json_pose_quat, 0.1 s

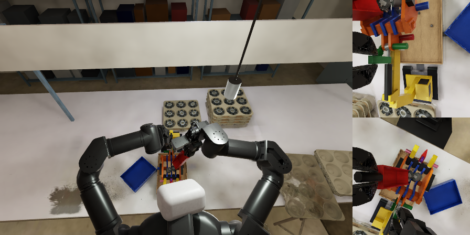R 399 -62 405, 9 19 -98, 89 42 16, 18. L 509 25 313, 23 -27 -94, 97 -3 25, 16. Camera -57 16 1258, 64 -3 -77, -5 -100 0
{"right": {"position": [0.399, -0.062, 0.405], "rotation": [0.013, -0.529, -0.842, -0.106], "gripper": 0.018}, "left": {"position": [0.509, 0.025, 0.313], "rotation": [0.179, 0.719, 0.671, -0.009], "gripper": 0.016}}

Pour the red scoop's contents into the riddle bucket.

{"right": {"position": [0.400, -0.062, 0.406], "rotation": [0.012, -0.530, -0.841, -0.106], "gripper": 0.000}, "left": {"position": [0.514, 0.025, 0.313], "rotation": [0.185, 0.719, 0.670, -0.004], "gripper": 0.000}}
